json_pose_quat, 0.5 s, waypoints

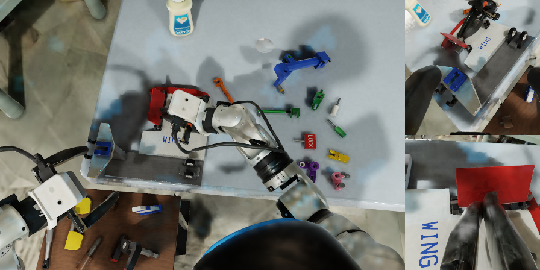R 395 14 42, 53 69 -49, 82 -55 12, 8. L 282 156 156, 40 -77 -51, -91 -26 -32, 78. Camera 111 33 661, 33 -11 -94, -32 -95 0
{"right": {"position": [0.395, 0.014, 0.042], "rotation": [0.188, -0.747, -0.435, -0.466], "gripper": 0.008}, "left": {"position": [0.282, 0.156, 0.156], "rotation": [0.173, 0.644, -0.582, 0.466], "gripper": 0.078}}

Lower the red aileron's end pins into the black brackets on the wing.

{"right": {"position": [0.397, 0.015, 0.038], "rotation": [0.215, -0.761, -0.423, -0.443], "gripper": 0.000}, "left": {"rotation": [0.174, 0.643, -0.582, 0.466]}}
